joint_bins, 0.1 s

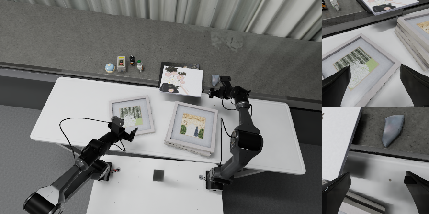R joints -5 102 -79 20 38 -27, 455 -302 155, 57 15 -81, 13 -99 -9, 85. L joints -24 43 -15 -15 13 11, 211 176 153, 73 -39 -56, -48 -88 -1, 85. Camera -110 6 1001, 46 1 -89, 7 -100 2

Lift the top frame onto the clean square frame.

124 121 139 136 130 116 218 125 137 122 115 130 141 218
